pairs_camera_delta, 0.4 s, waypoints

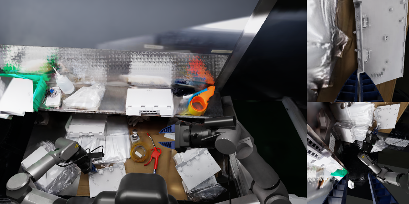R 33 152 809, -75 16 64, -5 96 -29, 36. L -360 420 1163, 33 70 63, 21 60 -77, 4. Camera 1269, 2 -49 -87

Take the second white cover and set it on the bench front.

R: position x=+0 y=+0 z=+0 grip=+1 | L: position x=+0 y=+0 z=+0 grip=+32
